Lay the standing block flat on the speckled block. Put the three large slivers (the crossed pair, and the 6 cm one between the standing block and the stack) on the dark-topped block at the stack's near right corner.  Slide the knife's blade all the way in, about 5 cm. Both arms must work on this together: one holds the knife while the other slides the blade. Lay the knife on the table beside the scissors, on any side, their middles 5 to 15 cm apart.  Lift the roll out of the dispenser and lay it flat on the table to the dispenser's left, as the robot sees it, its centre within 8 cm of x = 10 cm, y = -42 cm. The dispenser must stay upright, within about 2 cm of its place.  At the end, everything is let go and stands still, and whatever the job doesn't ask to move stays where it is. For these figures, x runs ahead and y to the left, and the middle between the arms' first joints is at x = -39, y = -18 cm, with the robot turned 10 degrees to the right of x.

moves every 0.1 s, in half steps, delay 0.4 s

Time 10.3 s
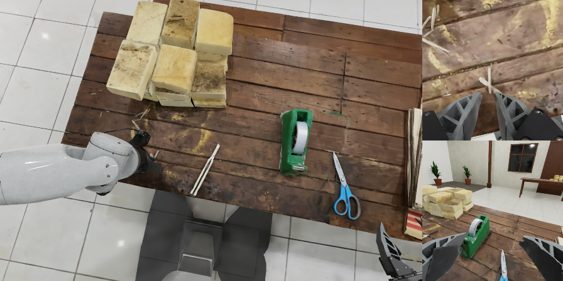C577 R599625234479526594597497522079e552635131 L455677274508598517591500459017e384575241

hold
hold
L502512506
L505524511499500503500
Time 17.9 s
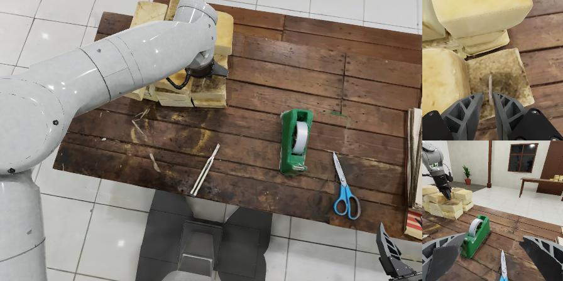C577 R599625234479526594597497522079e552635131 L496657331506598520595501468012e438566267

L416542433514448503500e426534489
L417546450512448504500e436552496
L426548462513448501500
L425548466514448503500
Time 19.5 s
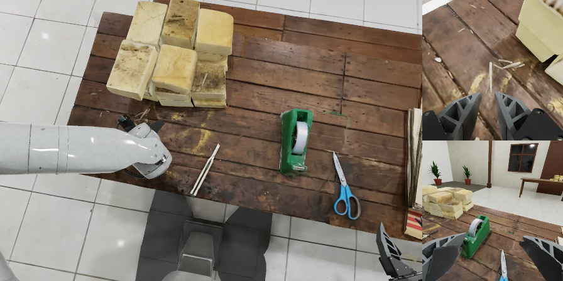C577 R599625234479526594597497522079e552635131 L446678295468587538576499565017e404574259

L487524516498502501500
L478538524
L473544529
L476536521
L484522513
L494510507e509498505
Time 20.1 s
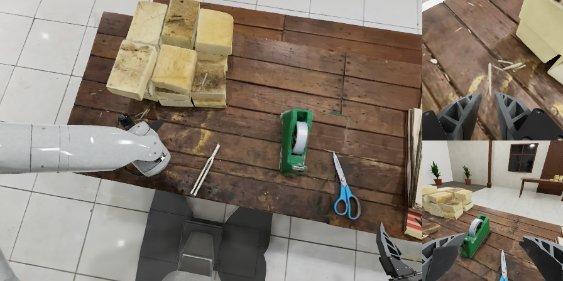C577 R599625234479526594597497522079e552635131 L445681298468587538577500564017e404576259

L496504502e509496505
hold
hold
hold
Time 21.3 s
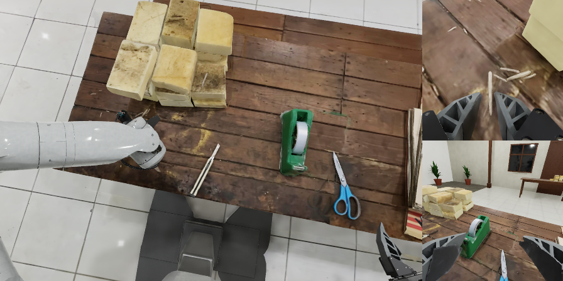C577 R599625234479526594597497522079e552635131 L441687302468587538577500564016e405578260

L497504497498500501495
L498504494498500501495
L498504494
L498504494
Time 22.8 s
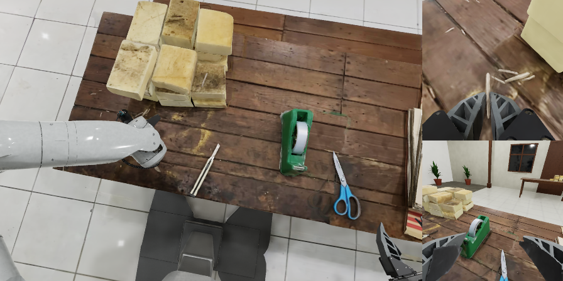C577 R599625234479526594597497522079e552635131 L441687303468586539577500564004e405578260

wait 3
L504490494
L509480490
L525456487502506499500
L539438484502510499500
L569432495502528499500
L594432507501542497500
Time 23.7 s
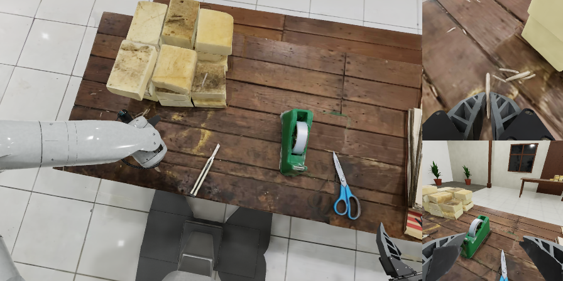C577 R599625234479526594597497522079e552635131 L441687302467586538577501564004e406577260

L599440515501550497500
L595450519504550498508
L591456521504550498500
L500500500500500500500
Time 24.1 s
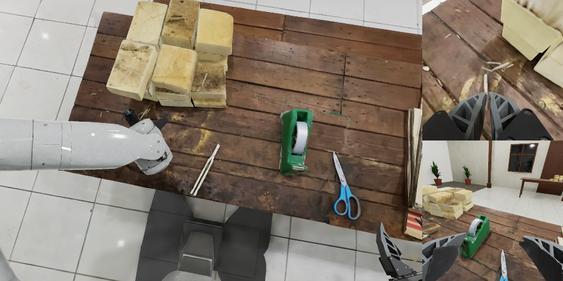C577 R599625234479526594597497522079e552635131 L451676299473587542585501553002e407571260

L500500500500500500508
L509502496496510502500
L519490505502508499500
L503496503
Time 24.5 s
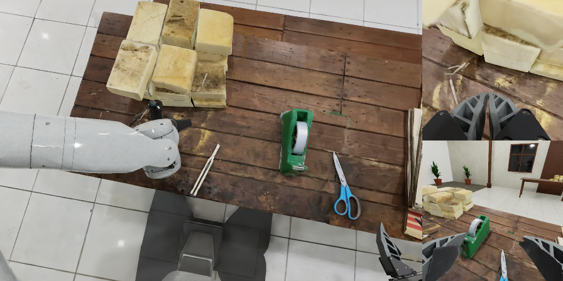C577 R599625234479526594597497522079e552635131 L467667302487586549597500526000e412565261

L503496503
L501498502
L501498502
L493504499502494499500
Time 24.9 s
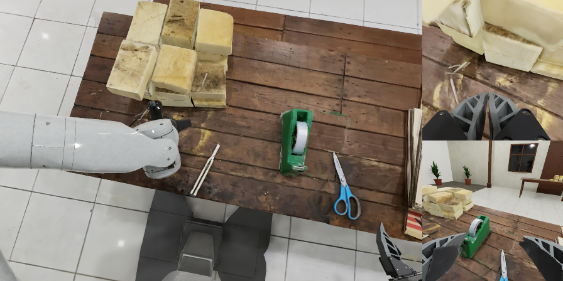C577 R599625234479526594597497522079e552635131 L467668302487587548597501524000e412566261

L484510494501488497500
L466524480499476498518
L451534471499466498518
L445538462498464501511
L444536458498464501500
L458526467498472501500
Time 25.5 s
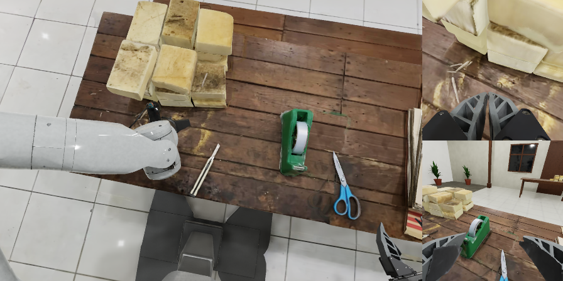C577 R599625234479526594597497522079e552635131 L466669301486586548596499528000e411566261

L470518475499482503500
L486508488500492500500
L495504493
hold
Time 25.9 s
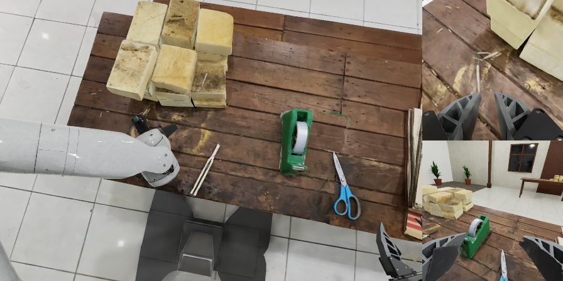C577 R599625234479526594597497522079e552635131 L456675295475586544586499552017e409571261

hold
hold
L493512509
L487524516
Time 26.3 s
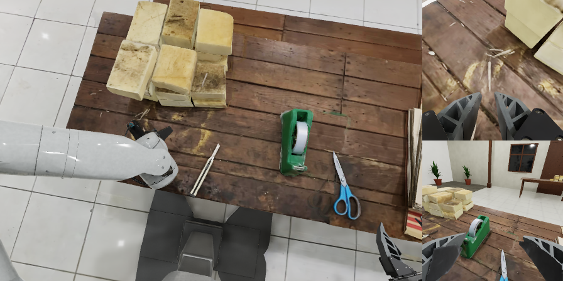C577 R599625234479526594597497522079e552635131 L452677292471586541581499558017e408573261

L478536524499498503500
L474546530
L478536526
L485522515
L492508508
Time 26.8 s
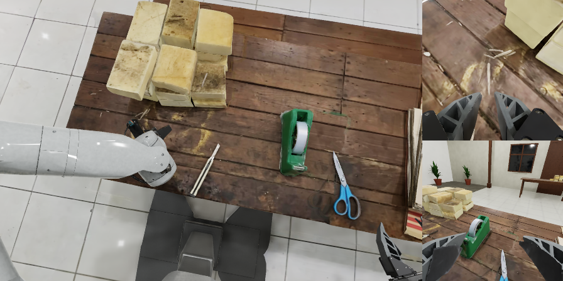C577 R599625234479526594597497522079e552635131 L451681294471587541581499558017e408574261

L497504503
hold
hold
hold
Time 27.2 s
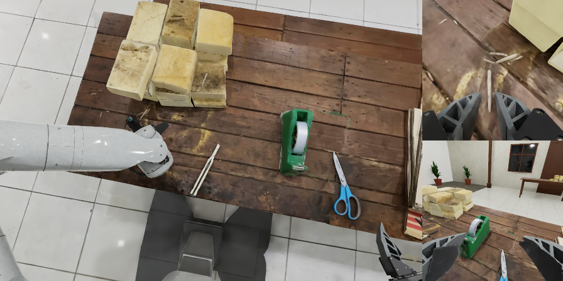C577 R599625234479526594597497522079e552635131 L447687298471587540581500559017e408578261

hold
L501502502
L499504503500500500495
L497506503500500500495
L499504503500500500495
L498502501500500500495
L497502499500500500495
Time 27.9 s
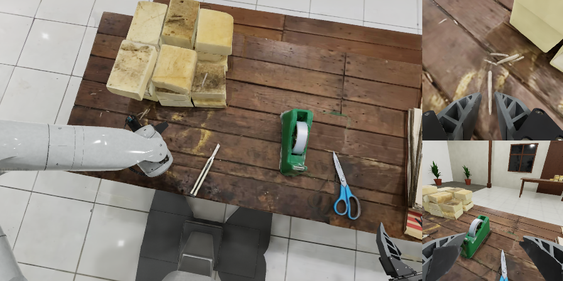C577 R599625234479526594597497522079e552635131 L447687298470587540581500559016e408578261

L497502497498498501495
L497502497498498501495
L497502497
L497502497
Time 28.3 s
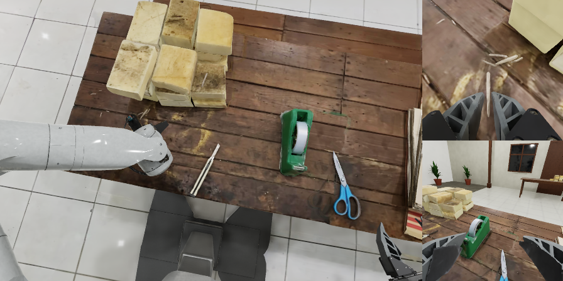C577 R599625234479526594597497522079e552635131 L447687299471586541581500559008e408578262

L497502497
L497502497498500501508
L497502497
L498502496
L498502496
L498502496
L500500500
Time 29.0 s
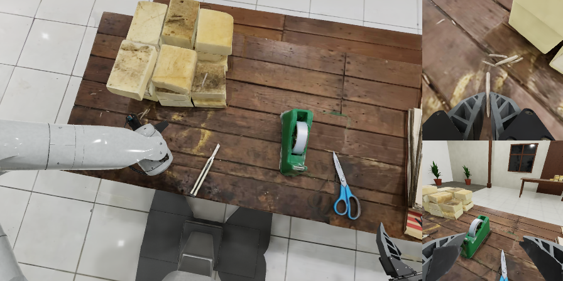C577 R599625234479526594597497522079e552635131 L447687299471587541581500559003e408578262

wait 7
L504488494
L508478488
L527452487502508499500
L544432486502514499500
L577424503504532498500
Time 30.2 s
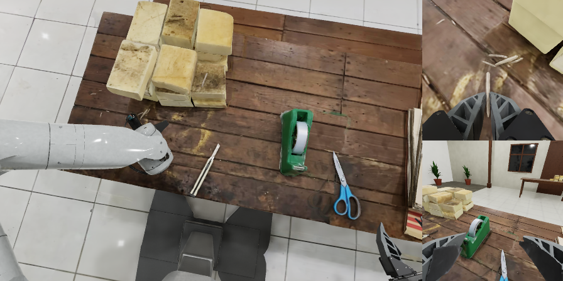C577 R599625234479526594597497522079e552635131 L447687299470587540581501559003e408578262

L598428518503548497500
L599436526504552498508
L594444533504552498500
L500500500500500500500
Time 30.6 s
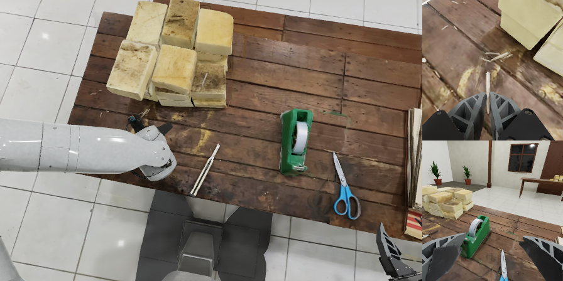C577 R599625234479526594597497522079e552635131 L453678296473587542585501552002e409572261

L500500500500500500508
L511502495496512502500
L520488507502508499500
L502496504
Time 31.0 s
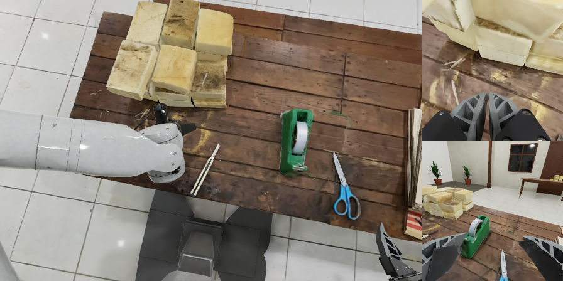C577 R599625234479526594597497522079e552635131 L470668300488587548597500524000e413566262

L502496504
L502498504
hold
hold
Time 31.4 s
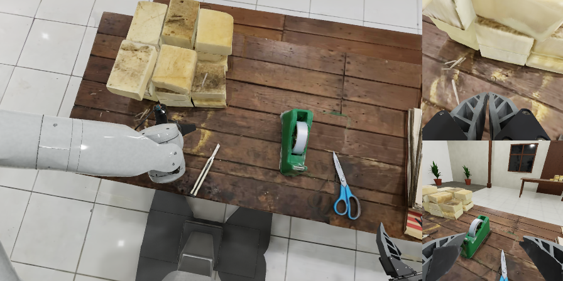C577 R599625234479526594597497522079e552635131 L470668299488587547598501522000e414566262

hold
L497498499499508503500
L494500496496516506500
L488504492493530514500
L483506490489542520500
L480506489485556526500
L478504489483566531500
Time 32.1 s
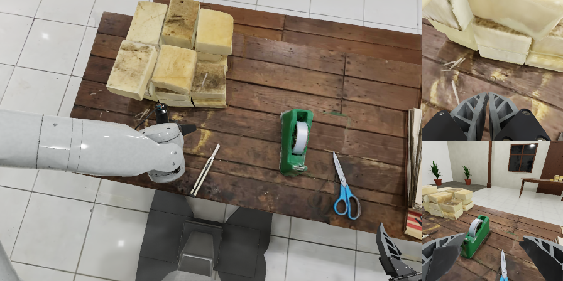C577 R599625234479526594597497522079e552635131 L471668299489588547598503518000e414565262

L478504489483568531518
L478504489482570529518
L477506492483570527511
L476506495483570527500
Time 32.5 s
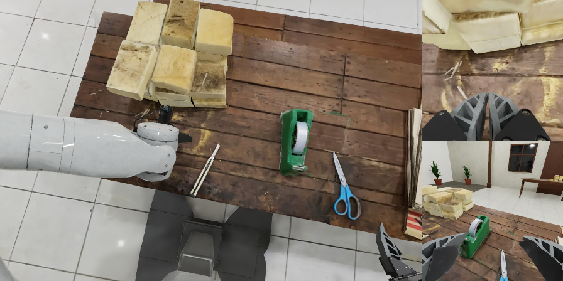C577 R599625234479526594597497522079e552635131 L468669297490590543598516488000e413562261

L476506495482570525500
L477506497481570523500e492492492
L476506499483570522500
L475506502482570520500
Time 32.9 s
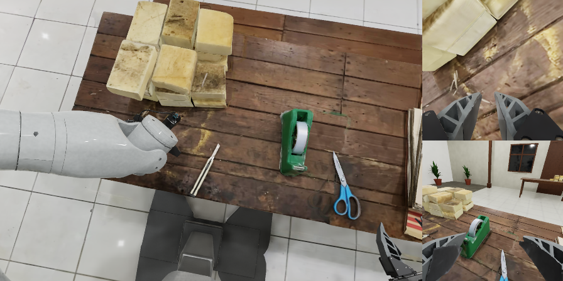C577 R599625234479526594597497522079e552635131 L464671294492594534567531433017e413556259

L473508503482570518500
L472506505484572518500e550454495
L471506508484574518500e552458494
L468504511485574517500
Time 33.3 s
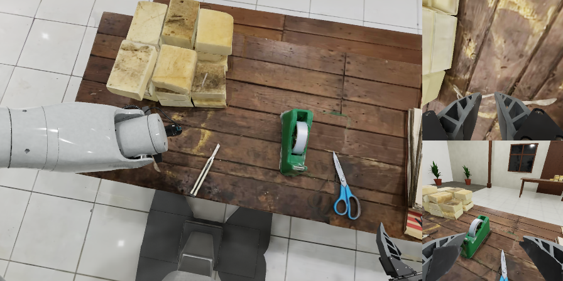C577 R599625234479526594597497522079e552635131 L461672293493596526516527405017e414553257

L469506513486572514500
L471506514486572512500
L472506516487564510500
L473506518489556509500e500508504
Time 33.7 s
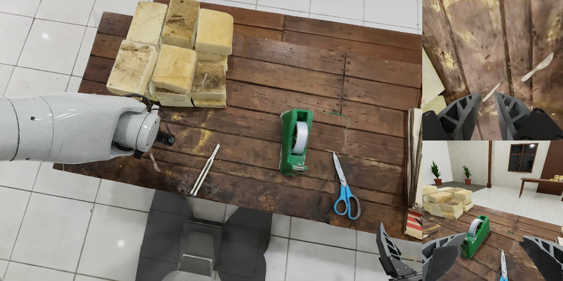C577 R599625234479526594597497522079e552635131 L457674294494598518460514409017e421546256

L473508518494530507500e490512506
L478510515498506501500
L486506508
L492502501
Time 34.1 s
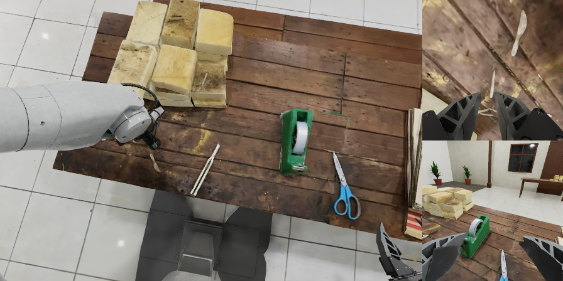C577 R599625234479526594597497522079e552635131 L453675296494599511420502441017e426544257

hold
hold
hold
hold
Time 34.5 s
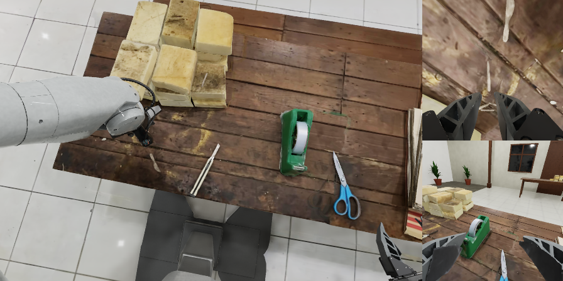C577 R599625234479526594597497522079e552635131 L450676299493599510415500447017e425546257

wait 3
L500514500
L498528501
L497544499
L497550499500498500500
L497540499
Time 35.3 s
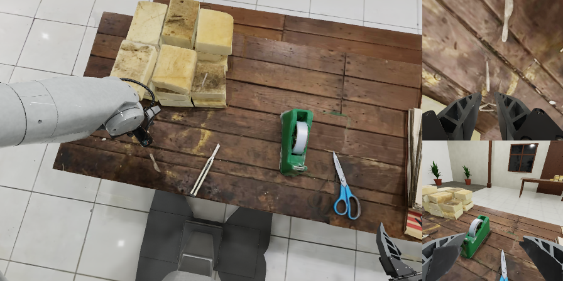C577 R599625234479526594597497522079e552635131 L449677299494599510415500447017e425547258

L500528500
L501512502
L503504501
hold
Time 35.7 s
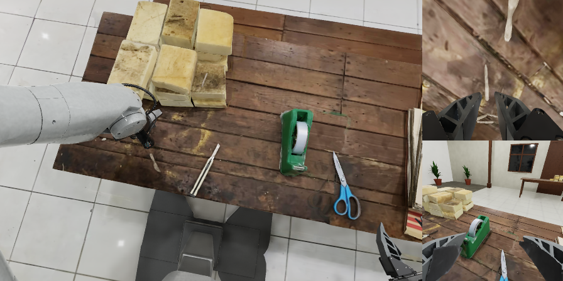C577 R599625234479526594597497522079e552635131 L449685299494599510416500446017e426551260

hold
hold
hold
hold
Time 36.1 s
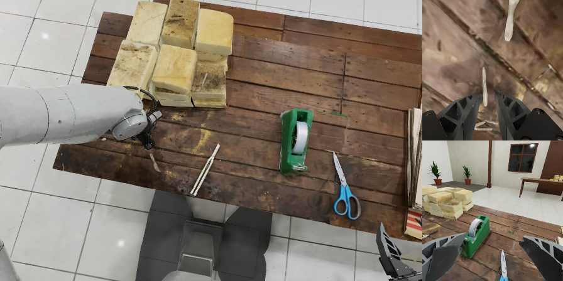C577 R599625234479526594597497522079e552635131 L449687299494599510416500446017e426553262

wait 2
L500504500
L500506500500500500495
L500508500500500500495
L500506500500500500495
L497504499500500500495
L497504497501500502495
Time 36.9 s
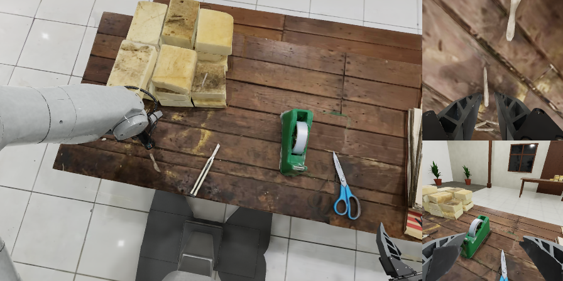C577 R599625234479526594597497522079e552635131 L449687299494599510416500446016e426554262

L494504496501500502495
L496504495498500501495
L495504493
L493504494
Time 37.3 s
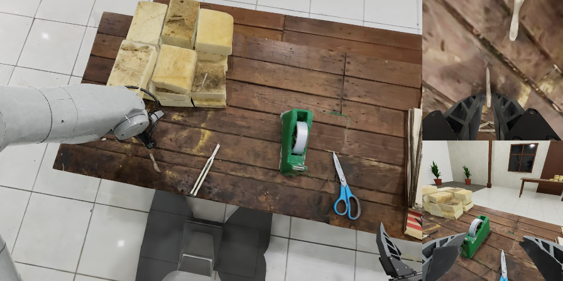C577 R599625234479526594597497522079e552635131 L449688300494599510416501446007e427554262

L493504494
L495504493498500501508
L495504493
L493504494
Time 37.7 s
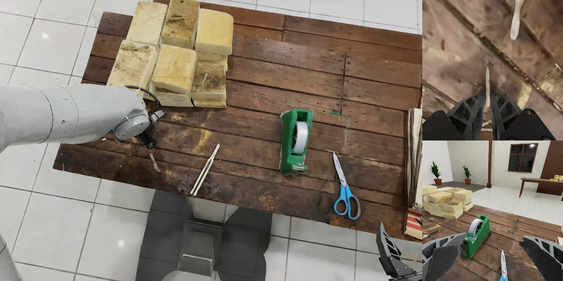C577 R599625234479526594597497522079e552635131 L450688300494599511415501447004e427554262

L495504493
L500500500
hold
hold
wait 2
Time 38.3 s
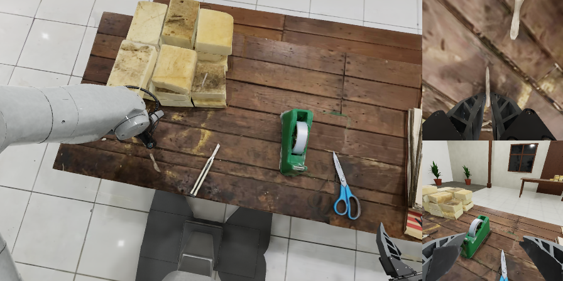C577 R599625234479526594597497522079e552635131 L450688300494599511415500447005e427554262

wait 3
L499500498502500499514
L499500498502500499505
hold
hold
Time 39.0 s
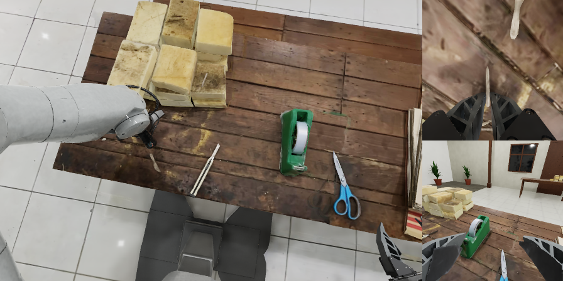C577 R599625234479526594597497522079e552635131 L449688300493599510415500447005e427554262

hold
hold
hold
L498502501
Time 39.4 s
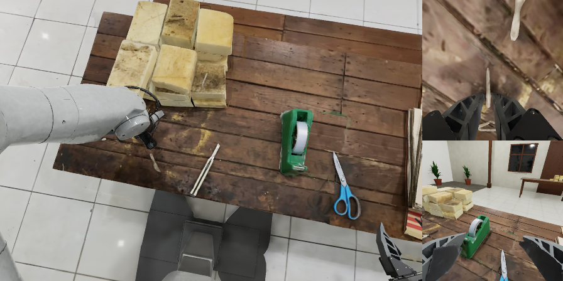C577 R599625234479526594597497522079e552635131 L450688300494599511415501447010e427554262

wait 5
L498502501500500500495
L498500501500500500495
L500500500500500500495
hold
hold
hold
L500500500500500500508
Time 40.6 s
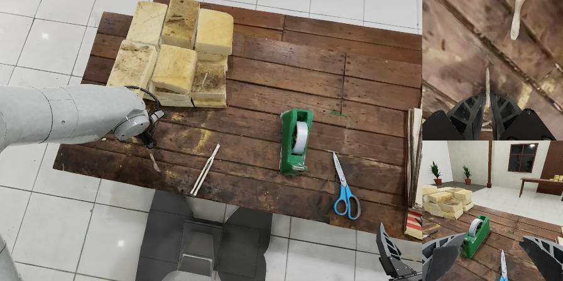C577 R599625234479526594597497522079e552635131 L450688300494599511415501447004e427554262

L500502500
hold
L500500500
hold
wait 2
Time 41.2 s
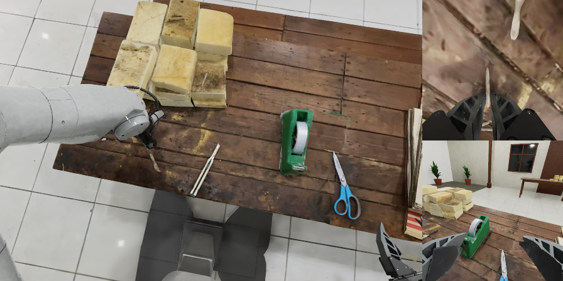C577 R599625234479526594597497522079e552635131 L450688300494599511415501447004e427554262

hold
hold
hold
hold
hold
L500496500
L500494500
L500494500
L501496502
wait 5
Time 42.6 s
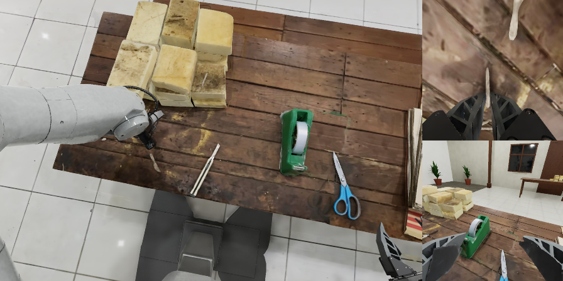C577 R599625234479526594597497522079e552635131 L449687300494599511415501447005e427553261

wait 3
L502486499
L503474497
L516450498500506500500
L527432497500510500500
L564426508504528498500
L590430514504542498500e517468484
L603440518504550498500e525482492
L605450524506552498500
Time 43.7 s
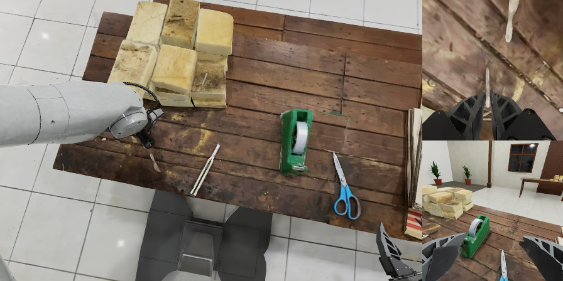C577 R599625234479526594597497522079e552635131 L451680299494599511414500449005e426549259

L602456523506552500500
L602456523506552500500
L603458533506552500500
L603460546508552499500e538516513
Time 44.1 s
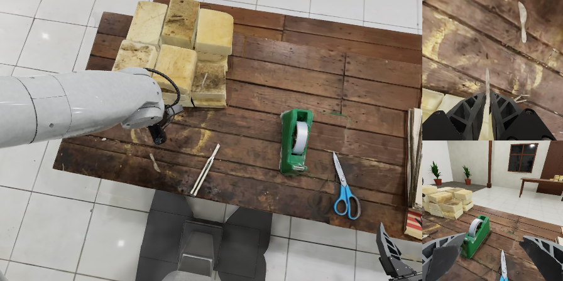C577 R599625234479526594597497522079e552635131 L468667302498599514403501477005e431543256

L584472573506540500500e533538523
L571482592504530498500
L548498606504514498500
L534512607
